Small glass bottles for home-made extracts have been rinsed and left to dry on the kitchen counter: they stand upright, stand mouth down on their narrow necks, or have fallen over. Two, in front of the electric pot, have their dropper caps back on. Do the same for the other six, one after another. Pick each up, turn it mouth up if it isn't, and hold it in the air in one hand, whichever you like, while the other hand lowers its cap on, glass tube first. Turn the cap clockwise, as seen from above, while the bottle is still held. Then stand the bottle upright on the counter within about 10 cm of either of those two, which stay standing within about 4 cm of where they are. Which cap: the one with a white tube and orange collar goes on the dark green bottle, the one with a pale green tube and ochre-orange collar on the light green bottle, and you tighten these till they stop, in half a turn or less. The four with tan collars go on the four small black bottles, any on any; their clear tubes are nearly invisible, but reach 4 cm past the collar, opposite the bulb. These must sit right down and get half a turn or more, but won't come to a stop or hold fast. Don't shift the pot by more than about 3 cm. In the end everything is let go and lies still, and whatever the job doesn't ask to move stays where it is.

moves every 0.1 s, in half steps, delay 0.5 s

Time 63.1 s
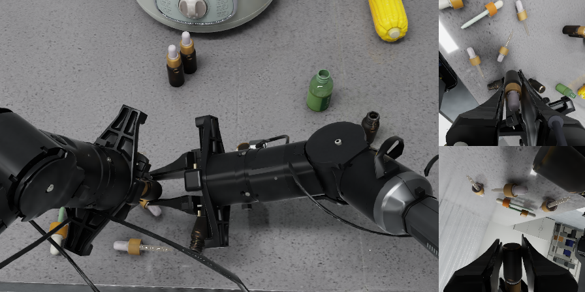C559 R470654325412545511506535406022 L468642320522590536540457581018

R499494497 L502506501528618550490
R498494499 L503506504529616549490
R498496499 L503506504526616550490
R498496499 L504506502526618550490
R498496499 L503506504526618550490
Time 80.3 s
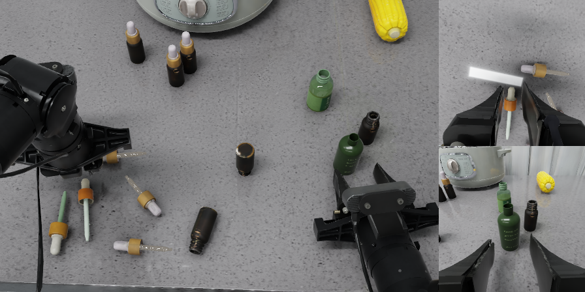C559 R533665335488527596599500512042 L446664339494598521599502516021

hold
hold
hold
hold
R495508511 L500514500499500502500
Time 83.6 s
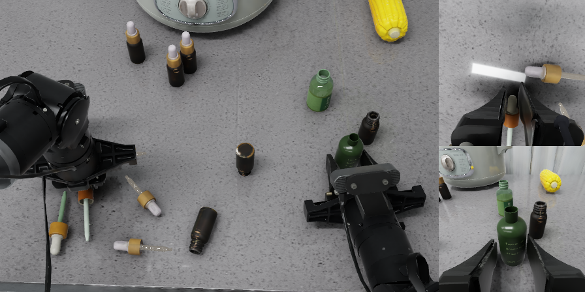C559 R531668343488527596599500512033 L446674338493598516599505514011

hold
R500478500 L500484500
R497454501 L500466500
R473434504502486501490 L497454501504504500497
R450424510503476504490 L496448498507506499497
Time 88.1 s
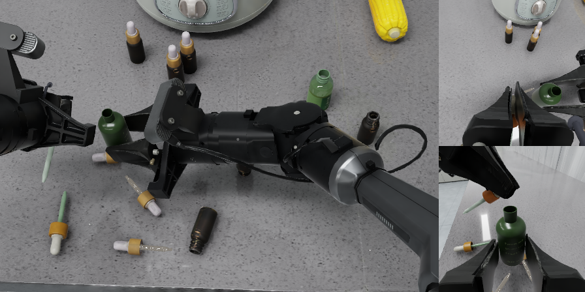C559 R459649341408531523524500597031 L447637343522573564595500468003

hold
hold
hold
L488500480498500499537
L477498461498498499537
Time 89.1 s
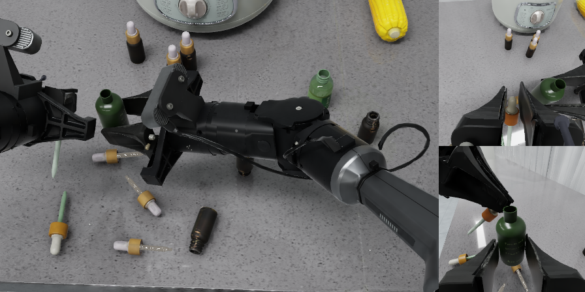C559 R459644343408527529530500595031 L447636344523570567595498470024

L484516465494500503500
L486516470494500503500
L488516476494500503500
L490516479494500503500
L490516481494500503500
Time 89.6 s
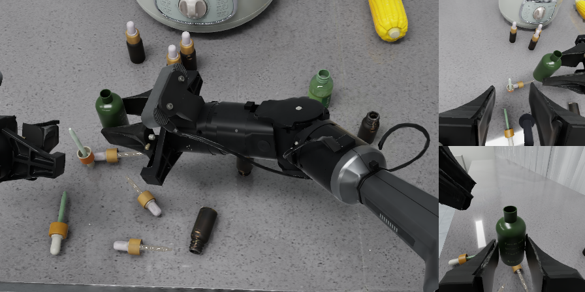C559 R459644343408527529530500595031 L441634333522568569596497472039

L491516482494500503500
L490518481494500503500
L493516487494502503500
L496516491494502503500
L498516495494502503500
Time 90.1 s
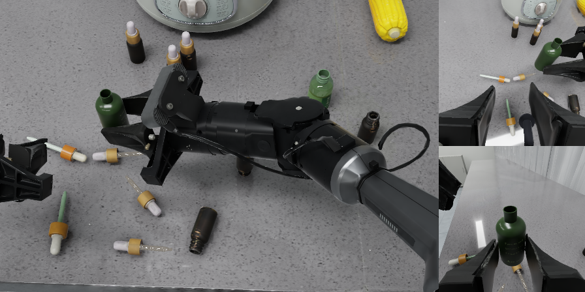C559 R459644343408527529530500595031 L439634327522568570596497473039

L499516497494502503500
L501516498494502503500
L501514498494502503500
L500514500494502503500
L498512499494500503500
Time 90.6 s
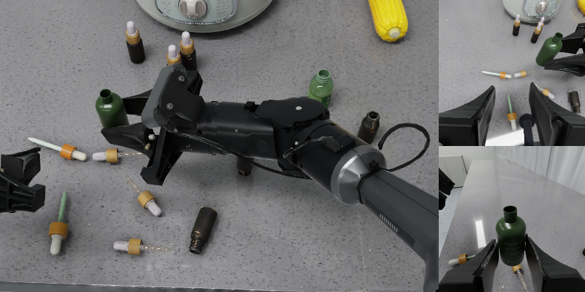C559 R459644343408527529530500595031 L437634325521568570596497473039

L499508502
L499504502
hold
hold
hold
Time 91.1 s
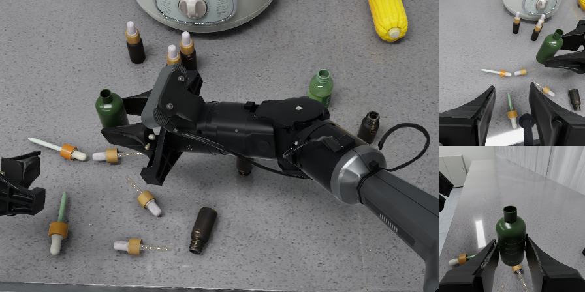C559 R459644343408527529530500595031 L437635324521569569596498473039

hold
hold
hold
hold
hold
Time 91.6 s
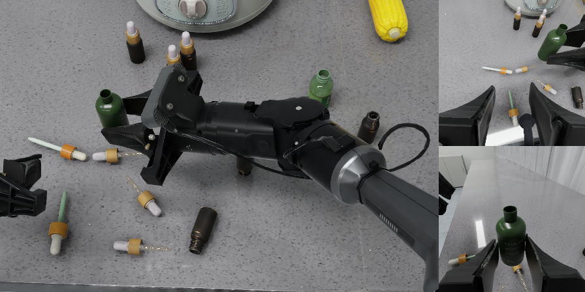C559 R459644343408527529530500595031 L437636324520571568596498473039

R504488502500502504490 L502508505496494495492
R507476504499506506490 L503514513491486491492
R509466505499508511490 L502524519486476488493
R512458506498512512490 L502528523483470485500
R517468511497516514490 L501530525481466484500
R519480515495518513490 L499530524481464485500
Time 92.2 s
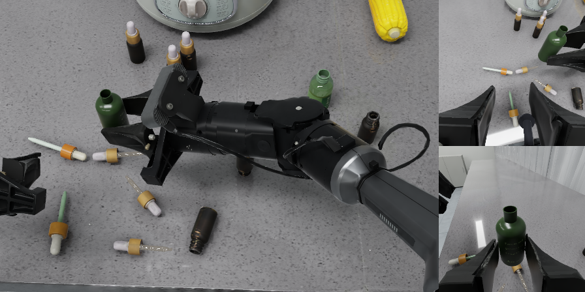C559 R459644343408527529530500595031 L437636325520571568596498474038

R523490516494518515490 L499528524482462486500
R527494518494520515490 L497528523483460489500
R531498518495520513490 L496528521483460489500
R535500520495522513490 L494526520483458489500
R536504521496522512490 L495524518485458490500
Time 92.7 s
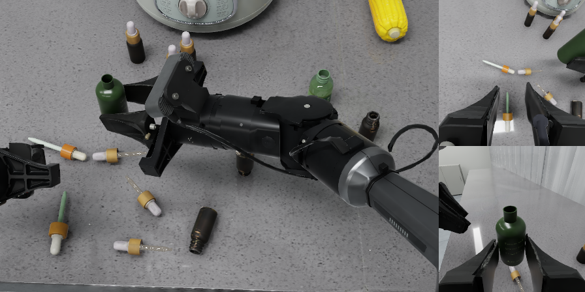C559 R460637344408521534535501594031 L437641329515576563599487493030

R541506521496522512490 L495524518484458492500
R530504516498514508490 L494524517484458492500
R519500507499508506490 L493522514484458492500
R509496500 L492520512484458492500
R506496497 L492520512484458492500
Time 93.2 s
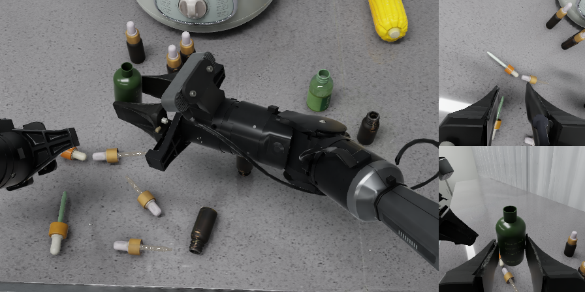C559 R464637347412515546547506588031 L438648335505583556595479523030

R503494495 L492520512483458494500
R501494494 L491520509483458494500
R500494496 L489520508481458493500
R502496496 L490520506481458493500
R501496498 L487518503481460493500
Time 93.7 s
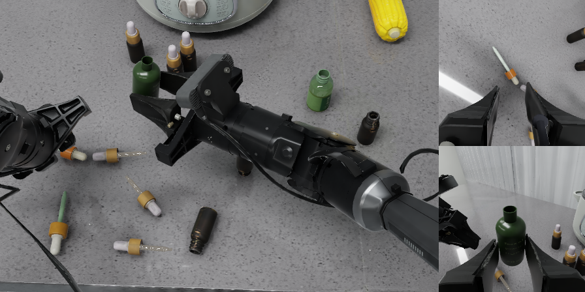C559 R469638350417513554555509583031 L439653341497589546581475553030

L488514498481464493500
L486508493483470494500
L485500486488480498500
L486496484489482499500
L485496486488480498500
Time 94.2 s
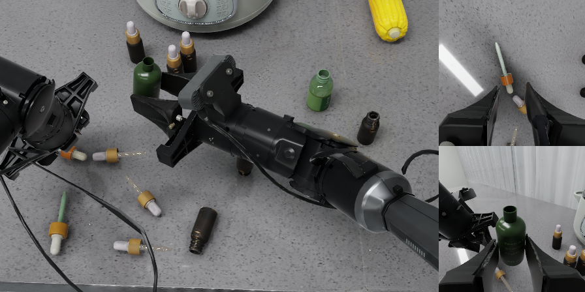C559 R469638350416512553555509583031 L440660347492593535562477575030

L485498486486478497500
L485500486486478497500
L485496481488482498500
L484490478491488500500
L483486476493494501500
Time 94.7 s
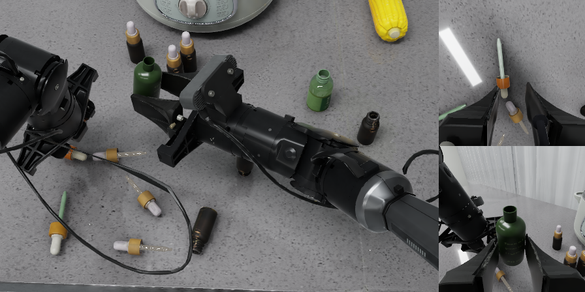C559 R469638350416512553554509583031 L441663350491596528548480586030

L483482476495496502500
L484482474494496503500
L484482474494496503500
L486482479
L491486486
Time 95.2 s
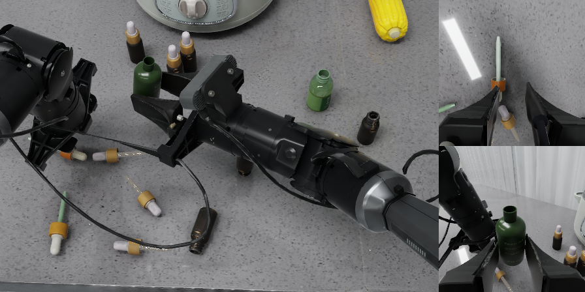C559 R469638350416512553554509583031 L441666352492597523538482590030

L495492493
L498498495
L497502496
hold
hold
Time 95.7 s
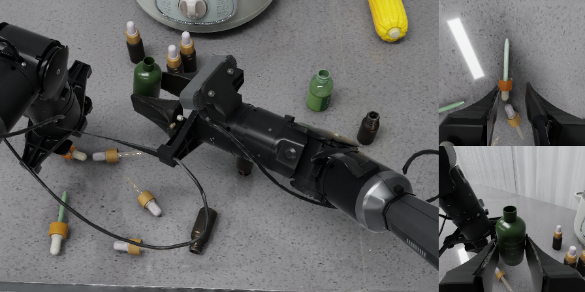C559 R469638350416512553554509583031 L440664350491597520537484592030

hold
hold
hold
L499514502
L498526504
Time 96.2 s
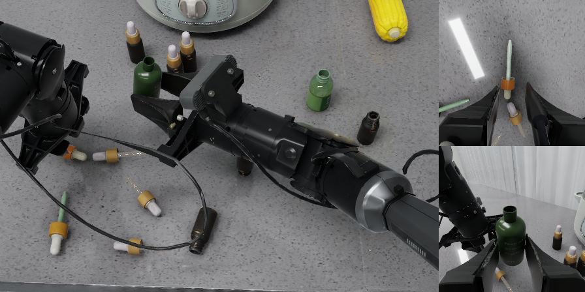C559 R469638350416512553554509583031 L439664349490597520537485592030

L498528504
L499526506
L500526509503498499500
L500526509
L500522509
L499524506
L499524506
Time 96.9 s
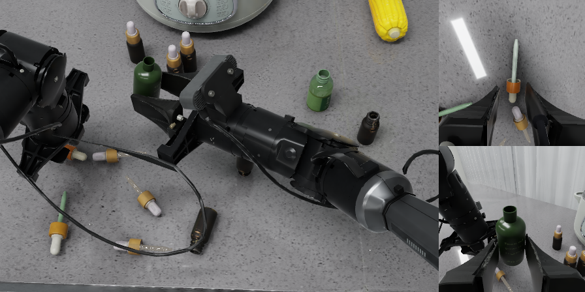C559 R469638350416512553554509583031 L439667348490598518536486592030

L498524508
L498518508
L498512508
L499508506
L499508506
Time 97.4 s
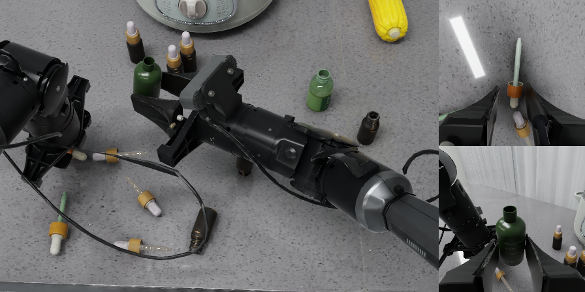C559 R469638350416512553554509583031 L439670348491598519535485592030

L499508506
L499508506
L500508504
L498506504
hold
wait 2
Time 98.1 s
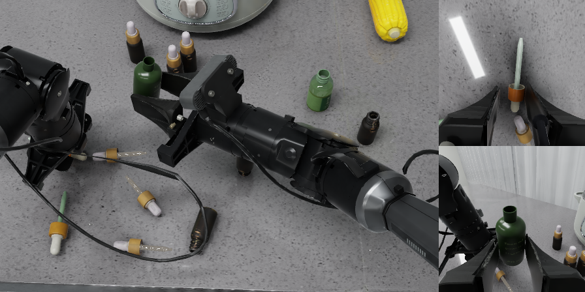C559 R469638350416512553554509583031 L439672348490598519535485592030

hold
L500498500500500500492
L500498500500500500492
L500500500500500500485
L500500500500500500486
L500500500500500500489
L500500500500500500493
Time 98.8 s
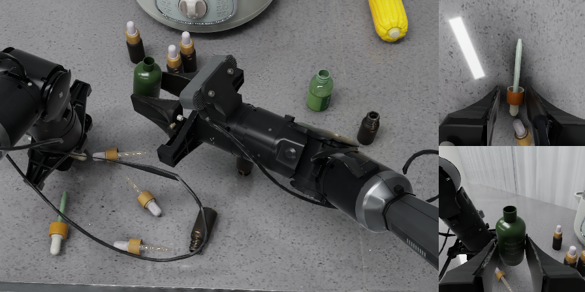C559 R469638350416512553554509583031 L439673349490598519535485592028

L500500500500500500493
R503506506501500498490 L503474499501498498493
R509514514502502496490 L504448500500498496490
R513518518503502495490 L513438500500492482490
R512526520502502492490 L523436498499488470490
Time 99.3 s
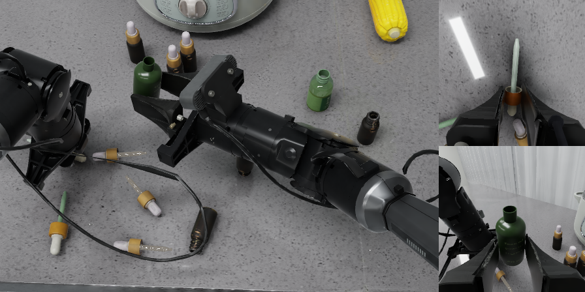C559 R469638350416512553554509583031 L438673349490598519535485592018

R513532523503500490490 L534442500500486460490
R515536523504500488490 L542446501501486454490
R517538524504502488490 L547446504503486450490
R517536524504502488490 L551444506503486450490
R510526516505500491490 L553440507502486447490
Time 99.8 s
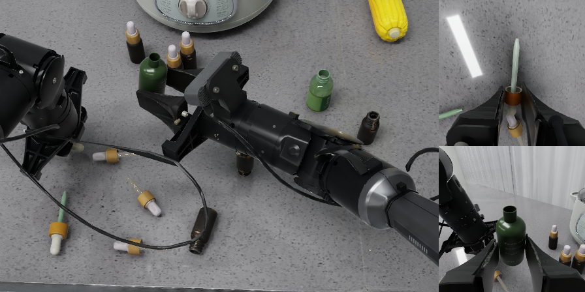C559 R471638352417512555556509583031 L439667350493598520532483593018

R505516507504500493490 L554436508502484447490
R499512502 L558430510502484445490
R498508499 L561424509502484445490
R498508499 L564418511502486443490
R498508499 L566412512501486442490
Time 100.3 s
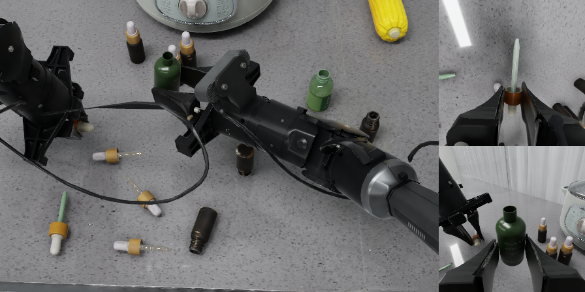C559 R474644356419516556557505582031 L444659352518596521514476596018

R498508499 L568404512502486440490
R498508499 L571396512500486439490
R498506499 L571394510500488439490
L571390510498488438490
L555414506498492452490
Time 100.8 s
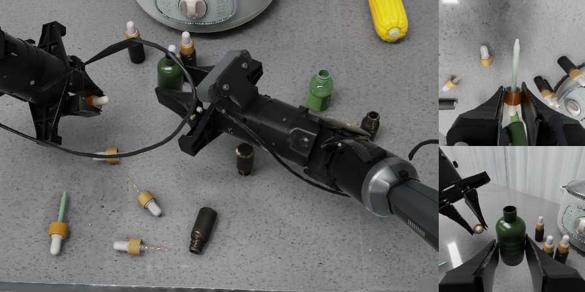C559 R475644357419516556558503582031 L452650355543587525495474597018

L552418504497494453490
L548422502496494455490
L548420502496494455490
L540432500498496461490
L537436503499496463490
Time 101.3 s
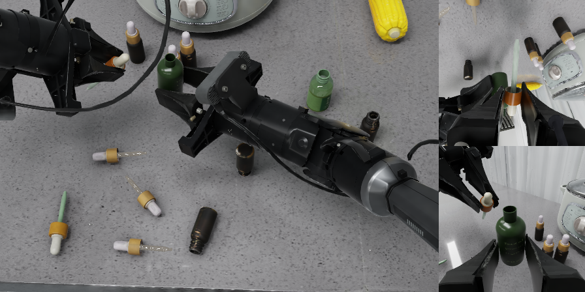C559 R475645357419517556557502582031 L461636358564570531478478595018

L534436504498498465490
L532438503497496467490
L530438502497496467490
L530440499498498470490
L529440501499498468490
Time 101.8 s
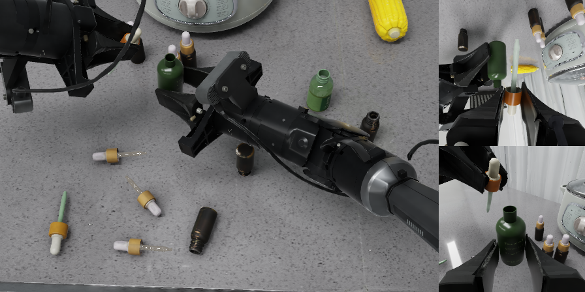C559 R475645357419517556557502582031 L466628359574560532471484594018

L529440501499498470490
L529440501499498470490
L525446499500498473490
L523450498499500475490
L521454499500500478490
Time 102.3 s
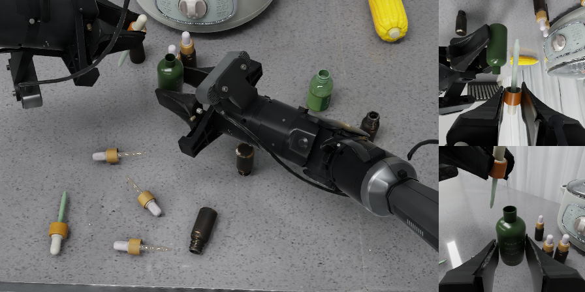C559 R475645357419517556557502582031 L469624360578554533468489594018

L521456499500500478490
L520456497502500479490
L520456497502500479490
L517460498501500480490
L513466497501500485490
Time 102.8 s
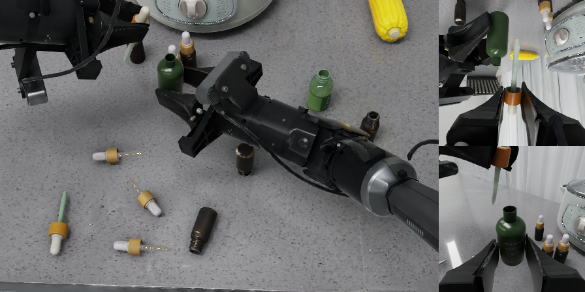C559 R475645357419517556558502582031 L470622360580551533467492594018

L508476497503500490490
L505486498
L503492499
L501496498
hold
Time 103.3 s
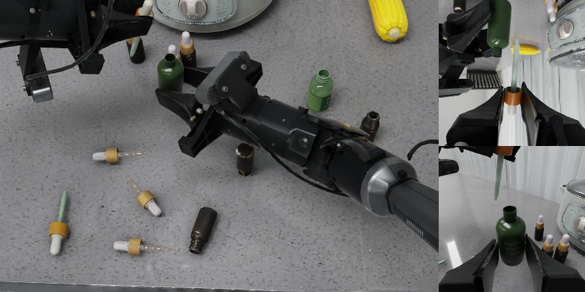C559 R475645357419517556558502582031 L471619361583546533466494594018

hold
hold
hold
hold
L508500493501504494490
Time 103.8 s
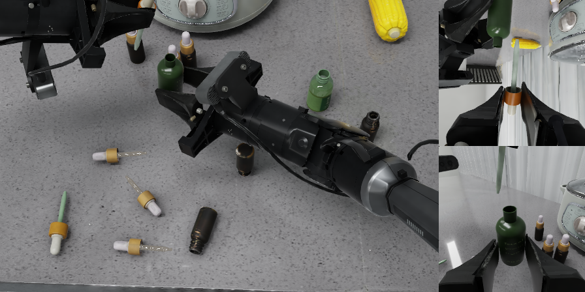C559 R475645357419517556558502582031 L472617361584542534465495594018

L517498489504508488490
L516498490503506490490
L516498490504506488490
L518498487502506488490
L521498486502508488490
L521500486502508488490
L521498486502508488490
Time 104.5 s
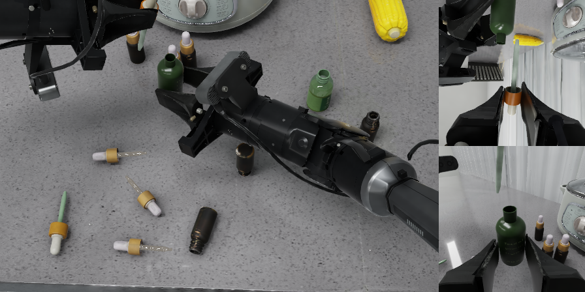C559 R475645357419517556558502582031 L473616360586539533467494594018

L522498484503508486490
L521498486503506486490
L516498486501506489490
L513500489499506493490
L510502489499506497490
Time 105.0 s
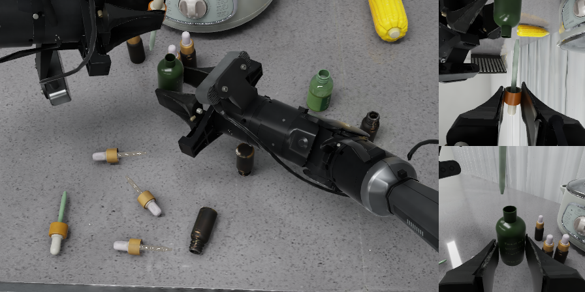C559 R475645357419517556558502582031 L476615359590531531469494595018

L508502488
L508504488496506498490
L508504488496506498490
L508504488
L507504490
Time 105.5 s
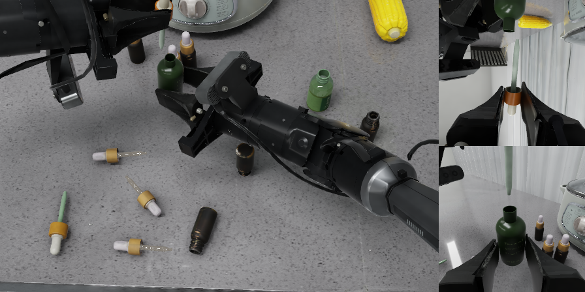C559 R475645357419517556558502582031 L477614358592524532469493595018

L504502493
L502500496
hold
hold
hold
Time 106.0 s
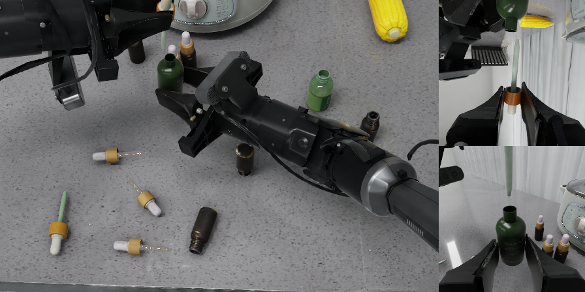C559 R475645357419517556558502582031 L478615358592524531469494595018

hold
L501504503
L503506504
L501510503
L500518504
L500520504
L499522506
L497524505
L497522505
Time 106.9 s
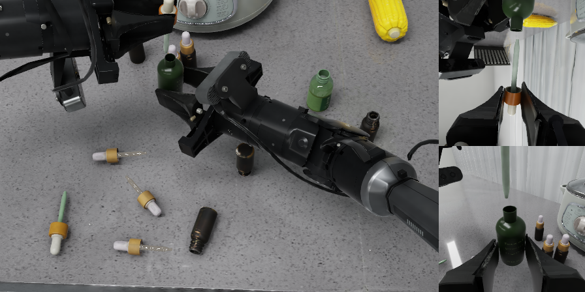C559 R475645357419517556558502582031 L478615357593524529471494596018

L496524507
L496524507
L496522507
L495522509
L495524509
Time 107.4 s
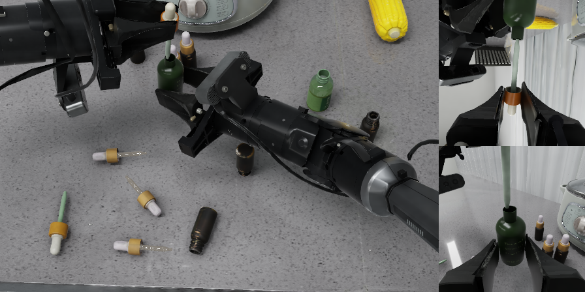C559 R475645357419517556558502582031 L479617357593523529472494596018

L495524509
L493524510
L493524510
L494524508
L494524508
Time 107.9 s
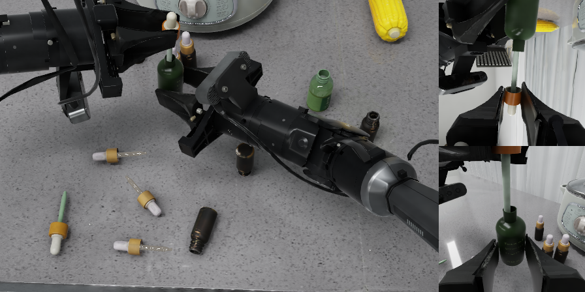C559 R475645357419517556558502582031 L479620356593523528472494596018

L493524510
L494524508
L492524507
L492524507
L492522507
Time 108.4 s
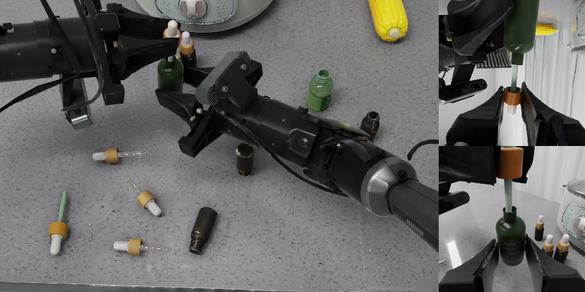C559 R475645357419517556558502582031 L479624357593523528472494596018

L493524505
L493524505
L493524505
L493524505
L494526503
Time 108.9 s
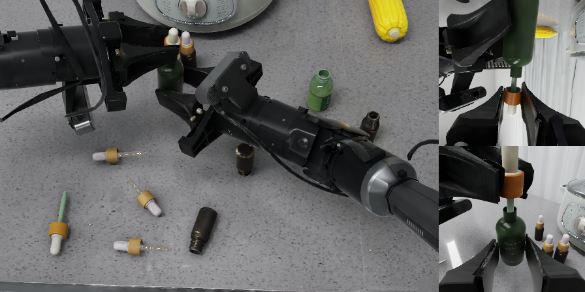C559 R475645357419517556558502582031 L479627357593523528472494596018

L494524503
L494518503
L495514502
R500494500 L495514502
R500494500 L495514502
